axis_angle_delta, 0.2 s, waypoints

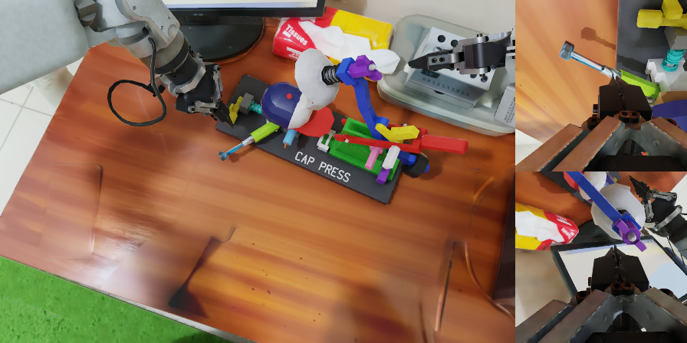R 593 -79 317, 8 68 -73, -64 60 48, 0. L 536 154 81, -8 -51 -86, 98 -17 2, 0. Camera 240 4 842, 29 10 -95, 32 -95 0

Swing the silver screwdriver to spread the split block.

right position: 0.0 0.0 0.0
left position: -0.9 0.8 -1.8; rotation: 0.72 0.04 -0.69 0.6
